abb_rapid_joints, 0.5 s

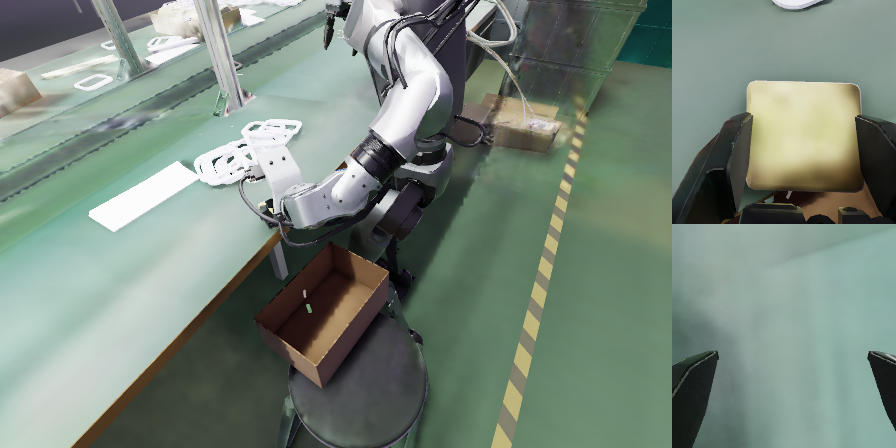R joints -53 -83 35 -28 40 37 61, 227 -121 100, 2 53 -85, 100 -5 -1, 81. L joints 53 43 33 15 -42 -27 -65, 44 342 13, 70 -34 -63, -44 -90 -1, 54. Camera -294 632 424, 41 -54 -73, -82 -57 -4
T_ROB_R: MoveAbsJ [-53.0,-82.7,35.1,-27.9,40.3,37.0,61.0], vmax, fine, tool0;
T_ROB_R: g_MoveTo 81.2;
T_ROB_L: MoveAbsJ [52.9,42.9,33.1,15.0,-41.8,-27.4,-65.3], vmax, fine, tool0;
T_ROB_L: g_MoveTo 54.2;

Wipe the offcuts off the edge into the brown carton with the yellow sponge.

T_ROB_R: g_MoveTo 81.7;
T_ROB_L: MoveAbsJ [55.3,40.9,33.9,13.9,-43.1,-24.9,-62.0], vmax, fine, tool0;
T_ROB_L: g_MoveTo 12.6;
